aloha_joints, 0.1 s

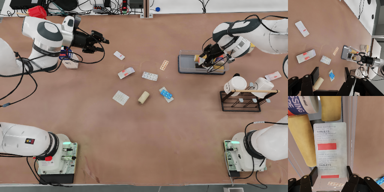R joints 22 18 -7 -131 54 147 66, 513 -331 85, 3 43 -90, -99 12 2, 67. L joints -10 -8 -11 -140 -74 139 21, 485 236 289, 20 -74 -64, 18 -61 77, 62. Camera -85 18 1038, 36 1 -93, 0 -100 -2
[-0.171, -0.143, -0.195, -2.444, -1.293, 2.419, 0.359, 0.71, 0.380, 0.309, -0.126, -2.292, 0.949, 2.558, 1.153, 0.75]

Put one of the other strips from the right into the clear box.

[-0.171, -0.143, -0.195, -2.444, -1.293, 2.419, 0.359, 0.70, 0.361, 0.352, -0.107, -2.256, 1.012, 2.568, 1.090, 0.29]
